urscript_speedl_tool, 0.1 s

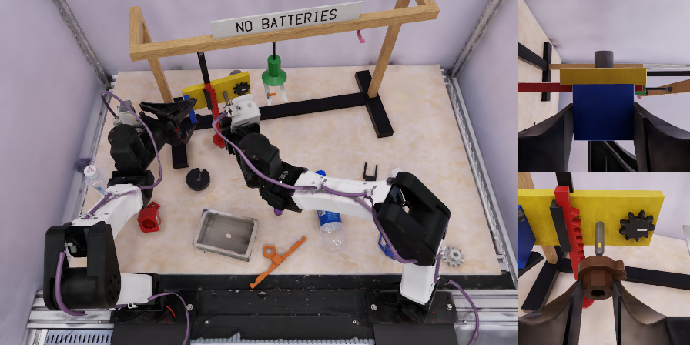R -85 701 533, -32 2 95, 95 -1 32, 26. L -186 695 562, 44 1 90, 0 -100 1, 50. Camera 960, -3 87 49, 100 4 0

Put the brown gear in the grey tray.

speedl(in_tool([0.000, 0.000, 0.000, 0.00, 0.00, 0.00]), a=5) # right
rq_move(255) # right
speedl(in_tool([0.000, 0.000, 0.000, 0.00, 0.00, 0.00]), a=5) # left
rq_move(233) # left
